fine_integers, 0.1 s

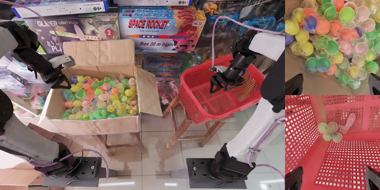R 325 -353 895, -17 13 -98, 27 -95 -17, 75. L 324 348 961, 11 -22 -97, -75 -66 6, 77. Camera -25 1 1421, 52 1 -85, 1 -100 -1
32468,-35327,89469,-29527,-4266,2274,7533,32375,34827,96088,27082,-12192,2934,7749

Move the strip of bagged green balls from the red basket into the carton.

31049,-34886,84935,-29053,-4693,3546,7500,33661,35007,93996,25501,-14723,2504,7684
